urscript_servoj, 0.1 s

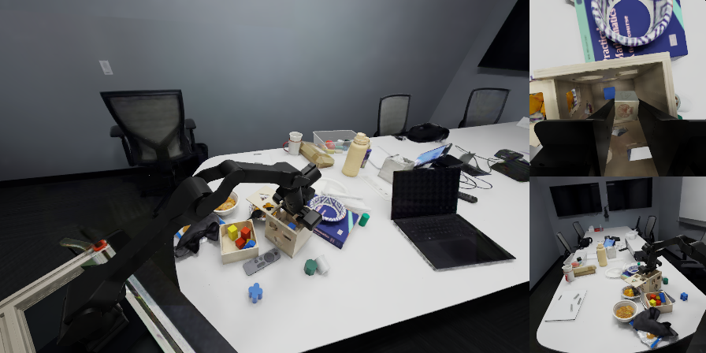R joints -18 150 126 -46 0 -4, 547 -181 118, 32 -10 -94, -25 -97 2, 25. Camera 88 -341 643, 67 46 -59, 59 -81 3
servoj([-0.3206, 2.6123, 2.1929, -0.8077, -0.0065, -0.0668])
rq_move(180)

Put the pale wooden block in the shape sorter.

servoj([-0.3198, 2.6049, 2.1838, -0.7998, -0.0053, -0.0685])
rq_move(209)
